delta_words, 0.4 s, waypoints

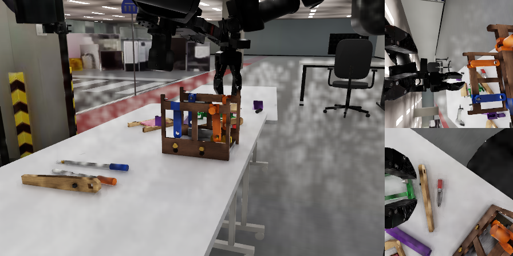R 129 193 1155, 1 100 0, -96 1 -30, 38. L 44 -5 867, 51 29 81, -84 -1 54, 37. Camera 318, 0 27 96, 100 0 0

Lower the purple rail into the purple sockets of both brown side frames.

R left 158 down 52 away 7 cw 28 tipleft 1 L right 0 open 1
